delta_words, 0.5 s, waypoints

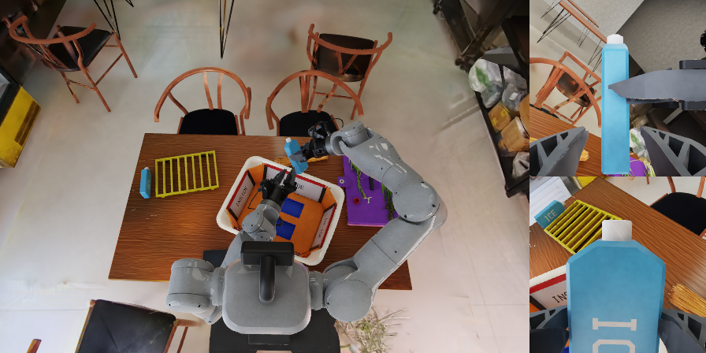R 105 1027 636, -70 67 24, 58 34 75, 60. L 72 1033 565, 41 11 90, 70 -67 -24, 39. Camera 1305, -1 89 47, 100 2 0

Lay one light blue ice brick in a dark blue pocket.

R left 13 down 41 near 31 tipnear 2 ccw 7 tipright 14 close 11 L left 58 down 14 away 4 tipnear 2 ccw 1 tipleft 4 open 1
